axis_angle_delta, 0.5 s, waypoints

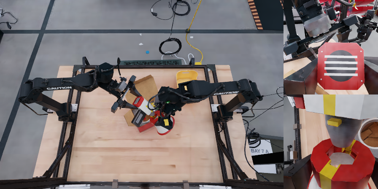R -74 -63 259, -24 53 -81, 92 -15 -37, 67. L -28 24 339, -46 -86 -23, -89 46 4, 48. Camera -299 -2 1032, 41 2 -91, 0 -100 -2

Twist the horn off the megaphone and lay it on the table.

right position: -1.7 -1.8 -2.5; rotation: 0.74 -0.66 -0.09 1.9; gripper: 2.6
left position: -0.6 0.6 -0.8; rotation: -0.64 -0.76 0.13 8.2; gripper: 0.5
